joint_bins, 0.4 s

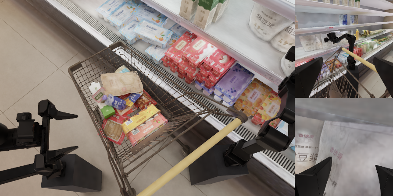R joints -40 86 59 29 10 -10, 351 -737 512, 64 -77 5, -76 -62 16, 50. L joints -67 38 75 -38 18 3, 29 192 649, 7 -100 -1, -100 -7 -5, 82. Camera -151 3 1206, 44 -3 -90, -6 -100 0

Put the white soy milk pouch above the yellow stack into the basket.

146 127 127 130 170 125 135 128 128 128 128 128 128 241
